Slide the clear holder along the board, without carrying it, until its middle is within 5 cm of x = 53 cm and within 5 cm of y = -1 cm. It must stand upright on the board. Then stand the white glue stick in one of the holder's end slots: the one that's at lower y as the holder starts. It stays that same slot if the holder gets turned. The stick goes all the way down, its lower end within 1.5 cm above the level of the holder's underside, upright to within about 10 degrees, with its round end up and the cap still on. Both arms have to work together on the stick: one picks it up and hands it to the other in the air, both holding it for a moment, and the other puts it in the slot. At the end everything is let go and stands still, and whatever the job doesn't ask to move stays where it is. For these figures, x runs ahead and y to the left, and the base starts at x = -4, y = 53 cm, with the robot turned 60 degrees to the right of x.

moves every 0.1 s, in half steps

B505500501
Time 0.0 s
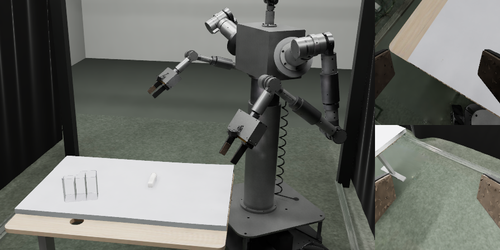C519 R450660820427562471463500593078e588636874 L535659612448582478462501592078e645651651 E500545

R499498504 B510500502
R499498504 B514500502
B517500502
B518500502
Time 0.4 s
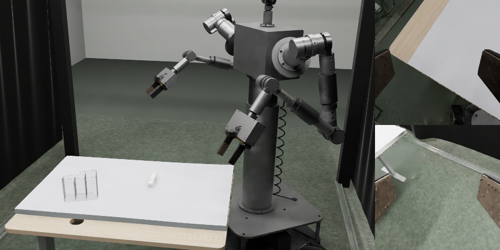C519 R447660818427562471463500593078e585636873 L533659611448582478462501592078e642651650 E500545

B518500502
B518500502
B518500502
B518500502
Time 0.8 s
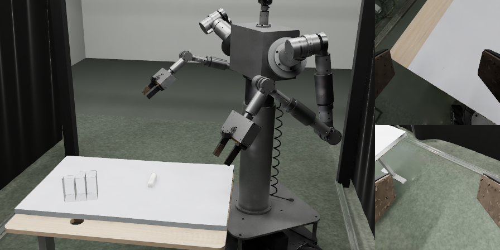C519 R442660815427562470462500593078e580636871 L529659608448582477461501592078e638651648 E500545

B518500502
B518500502
B518500502
B518500502
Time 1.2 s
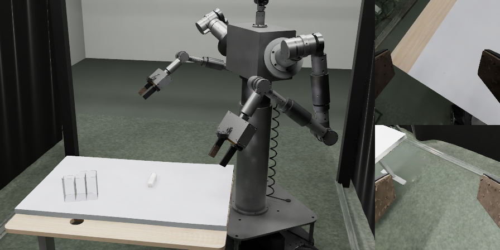C519 R437660813427562470462500593078e575636869 L525659606448582477461501592078e634651646 E500545

B518500502
B519500503
B519500503
B519500502
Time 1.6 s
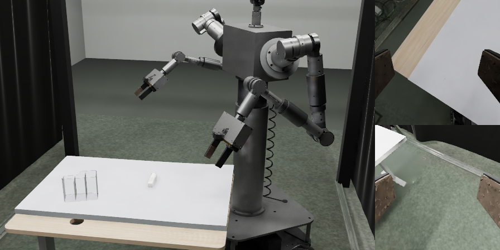C519 R433660811427562470462500592078e570636867 L522659605448582477460501592078e630651645 E500545

B518500502
B518501502
B518501502
B518501502
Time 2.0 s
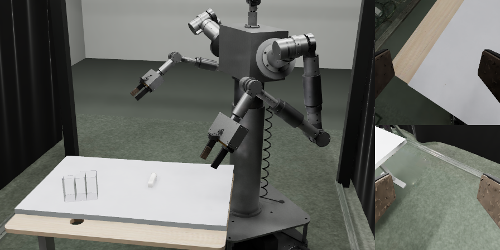C519 R428660808427562469461500592078e565636865 L517659602448582477460501592078e626651643 E500545

B518501502
B518501502
B518501502
B518501503
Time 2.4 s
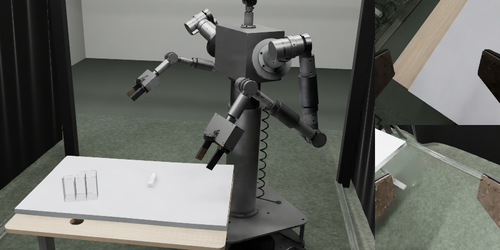C519 R423660806427562469461500592078e560636863 L513659600448582476460501592078e622651641 E500545

B518501503
B518501502
B518501502
B518501502
